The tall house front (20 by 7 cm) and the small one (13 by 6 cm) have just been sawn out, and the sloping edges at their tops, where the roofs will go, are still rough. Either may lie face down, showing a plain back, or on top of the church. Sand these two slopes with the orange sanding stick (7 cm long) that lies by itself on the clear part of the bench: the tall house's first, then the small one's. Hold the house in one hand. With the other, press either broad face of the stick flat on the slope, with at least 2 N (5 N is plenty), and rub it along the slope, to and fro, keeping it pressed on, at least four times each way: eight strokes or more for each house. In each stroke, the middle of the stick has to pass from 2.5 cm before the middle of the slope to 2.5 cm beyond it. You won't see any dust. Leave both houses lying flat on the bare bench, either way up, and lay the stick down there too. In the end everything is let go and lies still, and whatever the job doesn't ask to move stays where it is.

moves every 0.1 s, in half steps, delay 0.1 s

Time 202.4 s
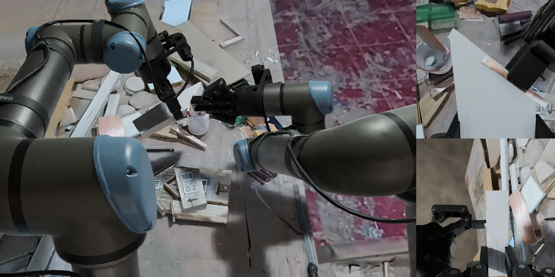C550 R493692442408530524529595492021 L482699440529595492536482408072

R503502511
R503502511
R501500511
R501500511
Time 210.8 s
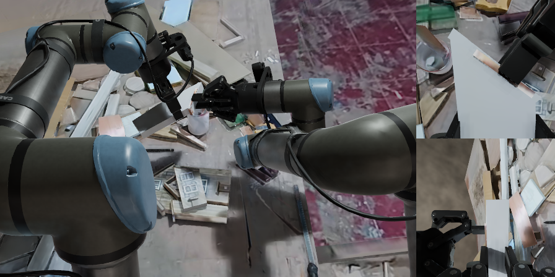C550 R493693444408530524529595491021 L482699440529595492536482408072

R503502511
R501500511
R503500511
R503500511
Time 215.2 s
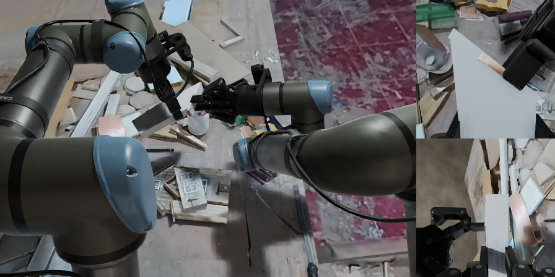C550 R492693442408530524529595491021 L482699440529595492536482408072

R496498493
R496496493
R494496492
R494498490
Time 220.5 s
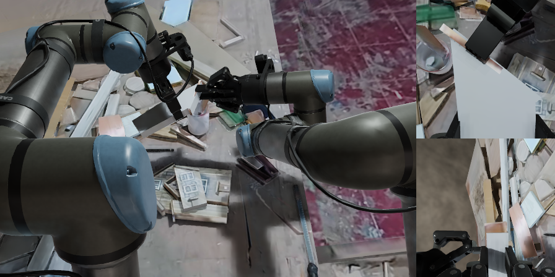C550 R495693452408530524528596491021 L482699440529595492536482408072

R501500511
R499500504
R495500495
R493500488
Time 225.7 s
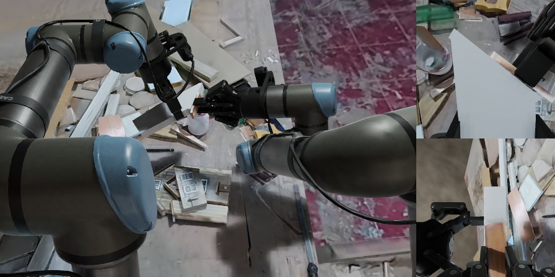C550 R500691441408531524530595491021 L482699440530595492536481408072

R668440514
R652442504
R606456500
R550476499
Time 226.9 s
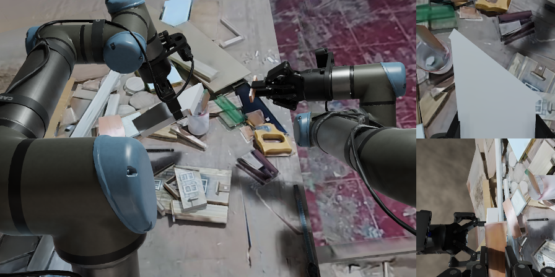C550 R529681443408531524530595491021 L483700439528596492535482408072

L560540415502510509490
L572550389503514513490
L576560363506516516490
L573566344506516516490
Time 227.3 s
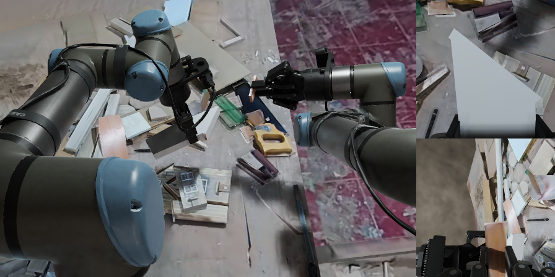C550 R529681443408531524530595492021 L495709421520598492529486405072

L565570329506516516490
L554572324508516515490
L540572322510518515490
L525568331509516513490
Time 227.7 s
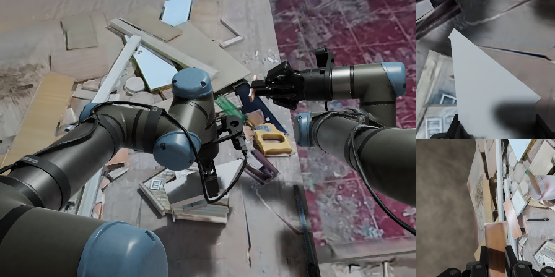C550 R529681443408531524530595492021 L505722389510599496520494402072

L513560346509514513490
L502550370508510510490
L498538400506508508490
L496522439503506503490
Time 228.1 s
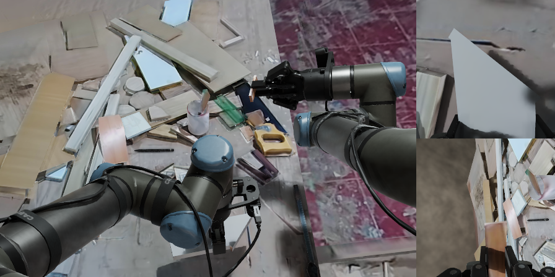C550 R529681443408531524530595492021 L506731364503600500513500401072

L500510471
L500502492
hold
hold
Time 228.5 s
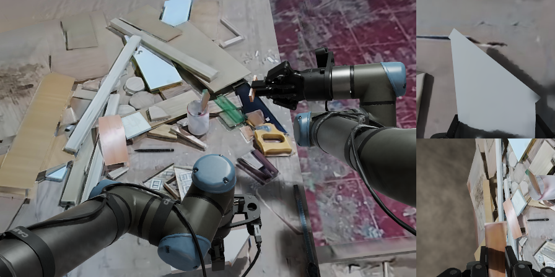C550 R529681443408531524530595492021 L506732361503600501511501401072

hold
L501512498
L501524498
L500534500
L500534500
L500534500
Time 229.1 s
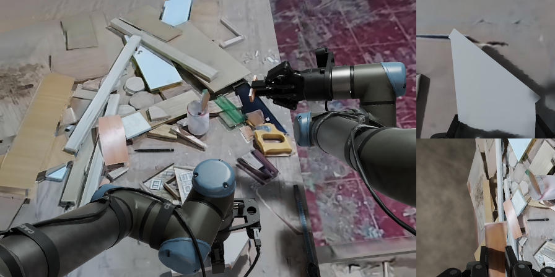C550 R529681443408531524530595492021 L506737361503600501511501401072

L500532500
L500532500
L501532498
L501534498
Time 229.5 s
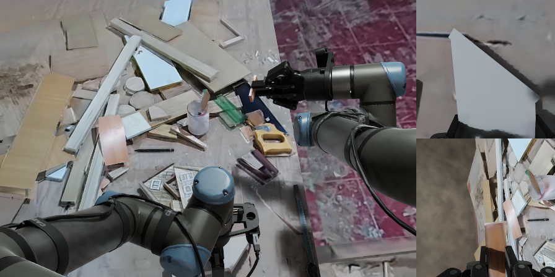C550 R529681443408531524530595492021 L506743361503600501511501401072

L500534500
L500524500
L500516500
L500510500
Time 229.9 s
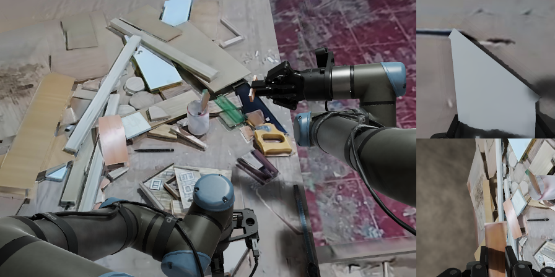C550 R529681443408531524530595492021 L506747361503600501511501401072

L500510500
L499506498
L499504498
L500502500500500500515
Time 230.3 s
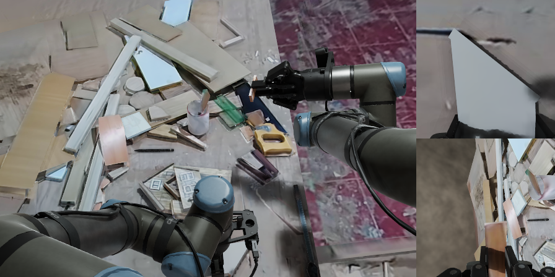C550 R529681443408531524530595492021 L506749361503600501511500401072

L499500502500500500515
L500502500500500500515
L500500500500500500512
hold
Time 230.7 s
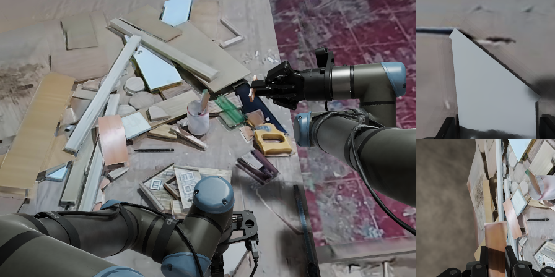C550 R529681443408531524530595492021 L506749361503600501511501401087

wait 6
L500488500
L500476500
L501478502
L501478502
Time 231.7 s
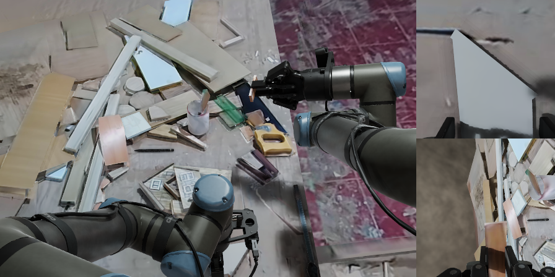C550 R529681443408531524530595492021 L506746361503600501511500401087

L501476502
L500466500
L500476500
L500474500
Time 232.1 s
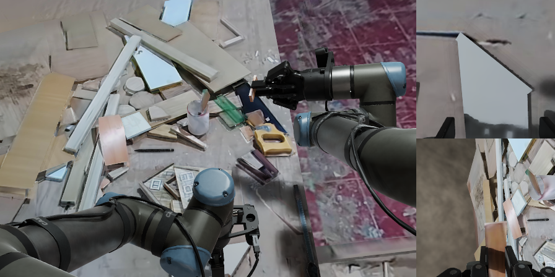C550 R529681443408531524530595492021 L506741361503600501511500401087

L501472502
L501464502
L499476502
L500476500
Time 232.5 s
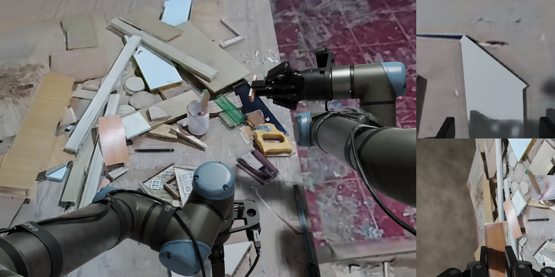C550 R529681443408531524530595492021 L506736361503600501511500401087

L500474500
L501466502
L499476502
L499486502
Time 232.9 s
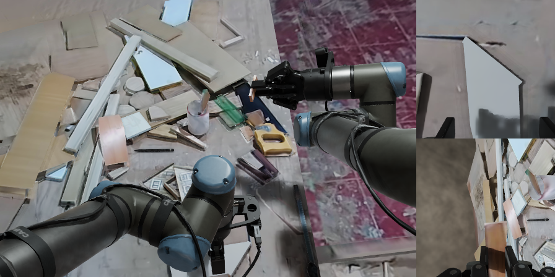C550 R529681443408531524530595492021 L506732361503600501511500401087

hold
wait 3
L501500504500496500500
L501498511500490500500
L498498522500480500500
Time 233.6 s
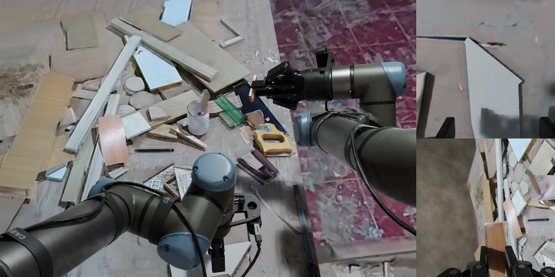C550 R529681443408531524530595492021 L506731361503600501513501401087

L495498534498470501500
L494498546498458501500
L493498556498450501500
L489498563500442500500
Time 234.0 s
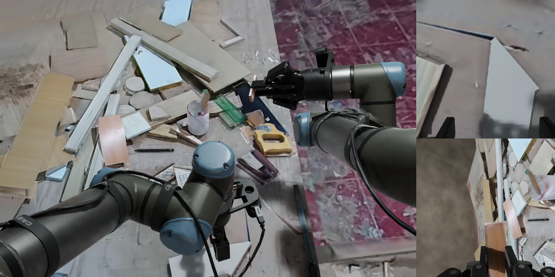C550 R529681443408531524530595492021 L505730369502600501536500407087

L485498571498438499500
L484498574498432499500
L481500578498430501500
L479502579498428501500
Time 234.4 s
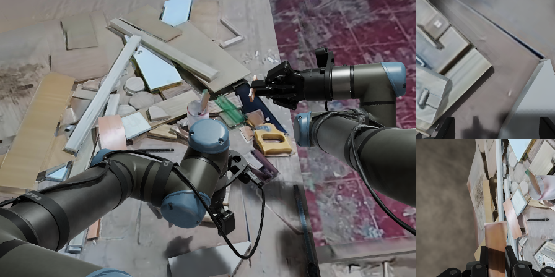C550 R529681443408531524530595492021 L503730382502600501571499429087

L474502580498428501500
L474504580498428501500
L473504576498430501500
L472506571498432501500
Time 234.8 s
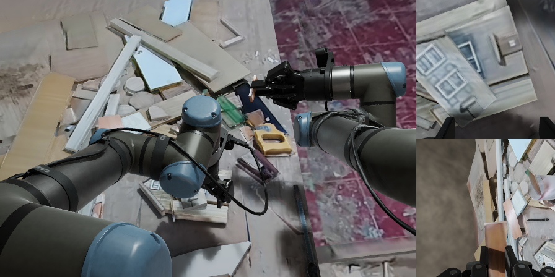C550 R529681443408531524530595492021 L498730397501600500595499468087

L470506564499438502500
L474508557499444502500
L474508549499452502500
L478506542498460499500
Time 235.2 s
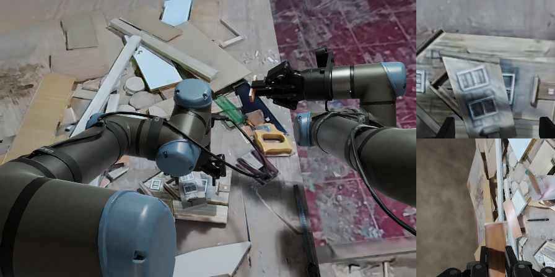C550 R529681443408531524530595492021 L493731408500600500600500504087

L483506531498472499500
L491504518498482499500
L496504507499492502500
hold
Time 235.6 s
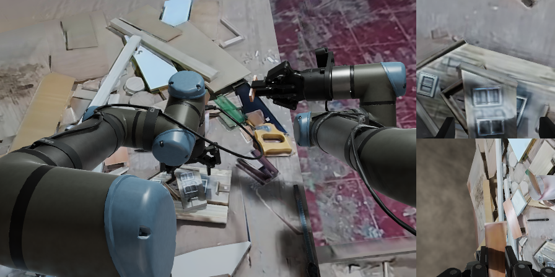C550 R529681443408531524530595492021 L491731412500600499598500518087

hold
hold
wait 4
L496512499
L492522498
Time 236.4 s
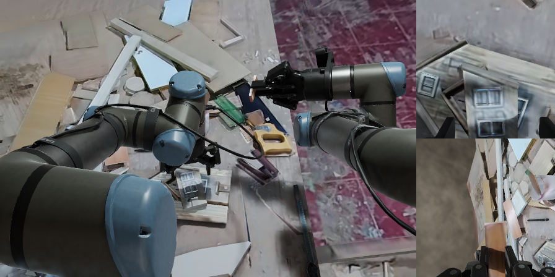C550 R529681443408531524530595492021 L491731412500600499598500518087

L493530496
L497528497
L499528498
L498528499
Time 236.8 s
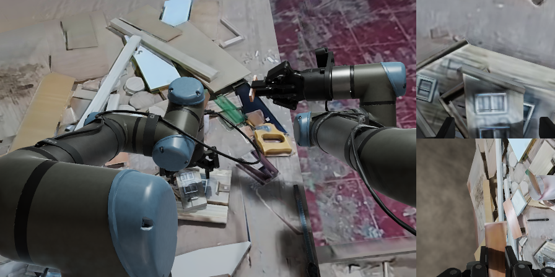C550 R529681443408531524530595492021 L490736412500600500598500518087

L499520498
L499512498
L499508498
L499506498500500500460
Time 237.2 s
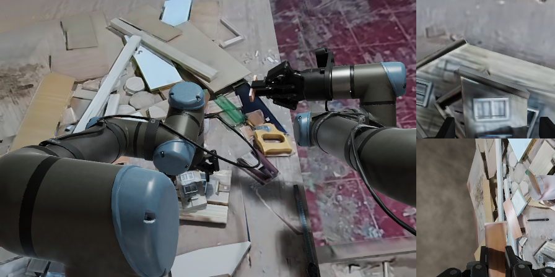C550 R529681443408531524530595492021 L490739412500600500598500518087

L499504498500500500460
L499502498500500500460
L498500499500500500460
L498500499498500499460
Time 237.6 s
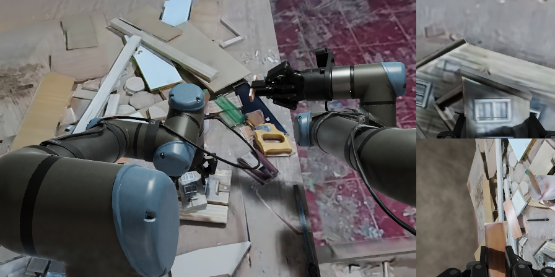C550 R529681443408531524530595492021 L490740412500600500598500518064

L498500499498500499460
L500500500500500500460
hold
hold
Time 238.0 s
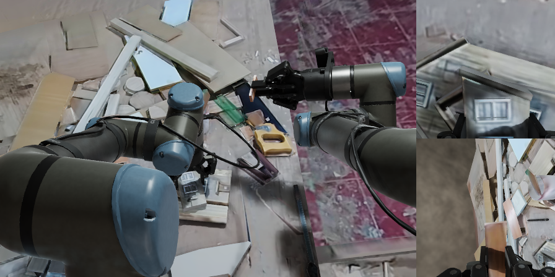C550 R529681443408531524530595492021 L490740412500600500598500518064

hold
hold
L501488498
L501476498
L500466500
